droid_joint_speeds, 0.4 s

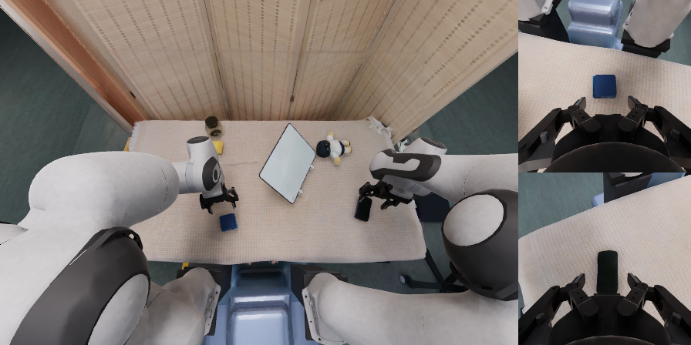R joints -26 15 -3 -137 -4 130 128, 346 -456 65, -35 12 -93, 33 94 0, 85. L joints -21 4 13 -151 -15 126 122, 296 170 79, -48 -12 -87, -28 96 2, 85. Camera 149 7 854, 38 2 -93, 4 -100 -1

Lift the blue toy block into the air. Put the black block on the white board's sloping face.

[0.00, -0.01, 0.00, 0.00, -0.01, 0.00, 0.01, 0.00, 0.00, 0.00, 0.01, 0.00, 0.00, -0.01, 0.00, 0.00]
